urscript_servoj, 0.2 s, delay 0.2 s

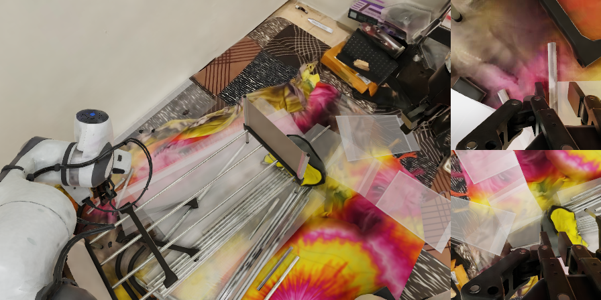R joints 14 -38 -30 -134 -18 100 -8, 346 -467 381, -1 -1 -100, 1 100 -1, 16. L joints -7 48 -6 -86 26 117 41, 648 245 19, -16 35 -92, 93 38 -2, 32. Camera 242 11 890, 40 -20 -90, -44 -90 0
servoj([0.2475, -0.6601, -0.5309, -2.3389, -0.3180, 1.7368, -0.1393]) # right
rq_move(210) # right
servoj([-0.1191, 0.8311, -0.1008, -1.5006, 0.4495, 2.0492, 0.7092]) # left
rq_move(163) # left

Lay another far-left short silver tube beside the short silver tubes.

rq_move(209) # right
servoj([-0.1267, 0.8357, -0.0954, -1.4953, 0.4509, 2.0483, 0.6849]) # left
rq_move(254) # left
